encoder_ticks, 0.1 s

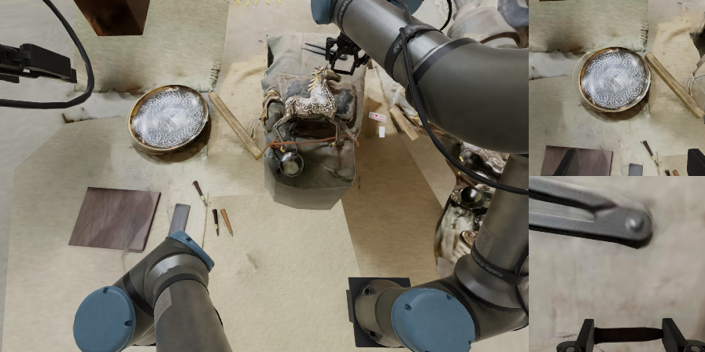R joints -75 -127 -70 -81 95 24, 697 -237 291, -14 2 -99, -16 -99 0, 59. L joints -46 -53 -109 -85 72 40, 372 358 606, 50 2 -87, 1 -100 -2, 88. Camera 70 4 923, 38 1 -93, 0 -100 -1
1192,608,1246,1125,3123,2317,59,1526,1447,805,1077,2869,2499,88

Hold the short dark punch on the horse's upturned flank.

1194,633,1290,1064,3137,2419,20,1526,1447,805,1077,2869,2499,88
